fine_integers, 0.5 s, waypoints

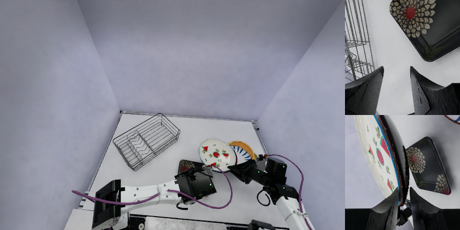R 258 -214 186, 65 52 -55, -42 -35 -84, 16. L 201 35 159, 69 -4 -73, -63 -54 -56, 40. Camera -55 75 896, 68 4 -73, 7 -100 1
25763,-21450,18642,-19879,9418,-5186,1612,20116,3497,15888,-23125,12966,-9528,4033

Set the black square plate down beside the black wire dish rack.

25166,-22421,20928,-19067,7735,-4622,0,16764,350,11892,-21010,14785,-8974,3965
